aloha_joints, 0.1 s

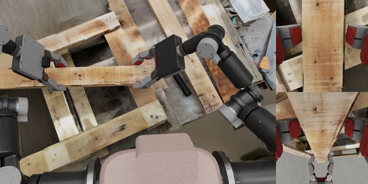R joints -35 111 -124 60 47 -84 -41, 460 46 164, 0 65 -76, -100 2 2, 82. L joints -156 -72 118 -59 -58 110 68, 467 374 160, -1 -35 -94, -100 5 -1, 83. Camera 34 49 1213, 31 -1 -95, -5 -100 -1
[-2.723, -1.257, 2.057, -1.028, -1.015, 1.927, 1.193, 0.78, -0.610, 1.937, -2.170, 1.042, 0.815, -1.474, -0.712, 0.78]

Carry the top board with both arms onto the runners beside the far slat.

[-2.761, -1.252, 2.064, -0.933, -1.005, 1.905, 1.264, 0.32, -0.587, 1.978, -2.185, 0.979, 0.799, -1.439, -0.699, 0.31]
